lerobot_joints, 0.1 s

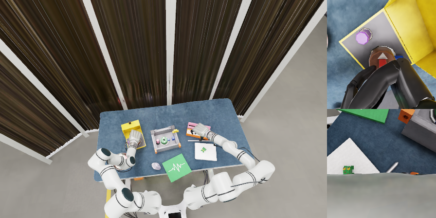R joints 14 -78 62 -94 -76 -13 -47, 413 -236 106, -23 29 -93, 79 61 0, 61, tips -22 88 121, -35 137 137, -30 86 77, -42 85 60, -61 80 54. L joints -60 -85 -3 -94 20 63 66, 461 223 54, 3 -1 -100, 94 -35 3, 20, tips 9 94 109, 33 114 140, 31 83 84, 45 84 68, 61 80 58. Camera -95 34 1296, 55 -3 -83, -10 -99 -3
{"right_j1.pos": 13.6, "right_j2.pos": -78.1, "right_j3.pos": 62.0, "right_j4.pos": -94.3, "right_j5.pos": -76.3, "right_j6.pos": -12.9, "right_j7.pos": -46.7, "right_grip.pos": 58, "right_thumb_x.pos": -21.7, "right_thumb_y.pos": 87.9, "right_thumb_z.pos": 120.6, "right_index_x.pos": -35.3, "right_index_y.pos": 137.4, "right_index_z.pos": 136.8, "right_middle_x.pos": -30.1, "right_middle_y.pos": 86.3, "right_middle_z.pos": 77.4, "right_ring_x.pos": -42.0, "right_ring_y.pos": 85.5, "right_ring_z.pos": 59.8, "right_little_x.pos": -61.0, "right_little_y.pos": 80.4, "right_little_z.pos": 53.8, "left_j1.pos": -60.2, "left_j2.pos": -84.8, "left_j3.pos": -3.0, "left_j4.pos": -94.4, "left_j5.pos": 20.3, "left_j6.pos": 62.6, "left_j7.pos": 65.8, "left_grip.pos": 19, "left_thumb_x.pos": 8.7, "left_thumb_y.pos": 94.3, "left_thumb_z.pos": 109.0, "left_index_x.pos": 32.8, "left_index_y.pos": 114.0, "left_index_z.pos": 139.6, "left_middle_x.pos": 30.7, "left_middle_y.pos": 82.9, "left_middle_z.pos": 83.5, "left_ring_x.pos": 44.6, "left_ring_y.pos": 83.9, "left_ring_z.pos": 67.6, "left_little_x.pos": 60.8, "left_little_y.pos": 80.5, "left_little_z.pos": 57.6}

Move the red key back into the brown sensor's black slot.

{"right_j1.pos": 13.6, "right_j2.pos": -78.1, "right_j3.pos": 62.0, "right_j4.pos": -94.3, "right_j5.pos": -76.3, "right_j6.pos": -12.9, "right_j7.pos": -46.7, "right_grip.pos": 65, "right_thumb_x.pos": -21.5, "right_thumb_y.pos": 88.3, "right_thumb_z.pos": 120.2, "right_index_x.pos": -35.3, "right_index_y.pos": 136.6, "right_index_z.pos": 136.8, "right_middle_x.pos": -30.1, "right_middle_y.pos": 86.3, "right_middle_z.pos": 77.4, "right_ring_x.pos": -42.0, "right_ring_y.pos": 85.5, "right_ring_z.pos": 59.8, "right_little_x.pos": -61.0, "right_little_y.pos": 80.4, "right_little_z.pos": 53.8, "left_j1.pos": -60.6, "left_j2.pos": -84.8, "left_j3.pos": -3.1, "left_j4.pos": -94.5, "left_j5.pos": 19.8, "left_j6.pos": 63.1, "left_j7.pos": 66.3, "left_grip.pos": 26, "left_thumb_x.pos": 8.7, "left_thumb_y.pos": 94.3, "left_thumb_z.pos": 109.0, "left_index_x.pos": 32.8, "left_index_y.pos": 114.0, "left_index_z.pos": 139.6, "left_middle_x.pos": 30.7, "left_middle_y.pos": 82.9, "left_middle_z.pos": 83.5, "left_ring_x.pos": 44.6, "left_ring_y.pos": 83.9, "left_ring_z.pos": 67.6, "left_little_x.pos": 60.8, "left_little_y.pos": 80.5, "left_little_z.pos": 57.5}
